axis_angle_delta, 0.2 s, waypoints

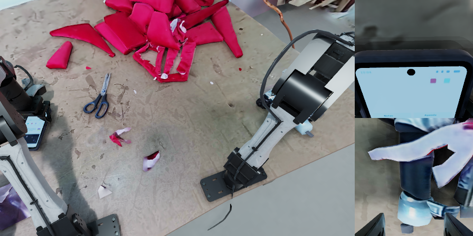R 122 -528 86, 0 1 -100, 31 -95 -1, 55. L 443 321 14, -8 1 -100, -35 -94 2, 81. Camera -123 0 709, 48 -18 -86, -36 -93 0

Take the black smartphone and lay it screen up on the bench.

right position: 0.1 -0.1 0.0; rotation: -0.62 -0.76 -0.23 0.2; gripper: 5.4
left position: 0.0 0.0 0.0; rotation: 0.50 0.84 -0.20 0.2; gripper: 3.9
